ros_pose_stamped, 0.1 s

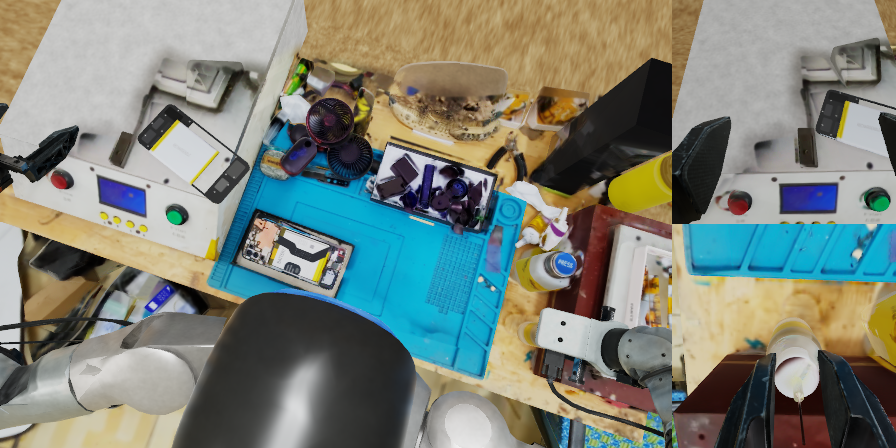R 151 -294 81, -1 26 -97, 100 5 0, 21. L 163 385 268, 85 0 -53, 0 -100 0, 82. Camera 88 7 702, 18 6 -98, 34 -94 0
right_pose: {position: {x: 0.1512, y: -0.2936, z: 0.0806}, orientation: {x: -0.681, y: -0.720, z: -0.091, w: 0.096}}
right_gripper: {position: 0.0213}
left_pose: {position: {x: 0.1635, y: 0.3848, z: 0.2677}, orientation: {x: -0.875, y: -0.001, z: -0.483, w: 0.001}}
left_gripper: {position: 0.0822}

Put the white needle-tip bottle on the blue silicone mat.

right_pose: {position: {x: 0.1441, y: -0.2854, z: 0.0991}, orientation: {x: -0.650, y: -0.746, z: -0.084, w: 0.118}}
right_gripper: {position: 0.0082}
left_pose: {position: {x: 0.1634, y: 0.3848, z: 0.2676}, orientation: {x: -0.875, y: 0.000, z: -0.484, w: 0.000}}
